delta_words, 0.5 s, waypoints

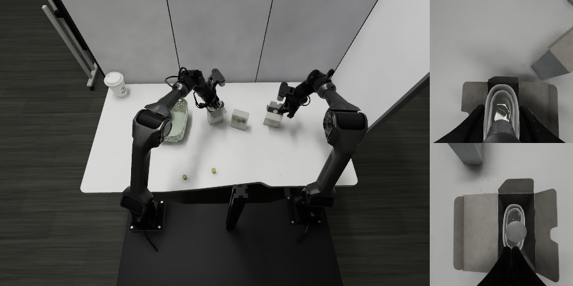R 292 810 610, -39 91 13, 31 0 95, 0. L -4 794 646, 39 89 22, 49 1 -87, 28. Camera 934, -1 88 48, 100 1 0

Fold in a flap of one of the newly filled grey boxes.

R left 2 down 11 away 4 cw 1 L right 2 down 5 tipaway 0 open 15
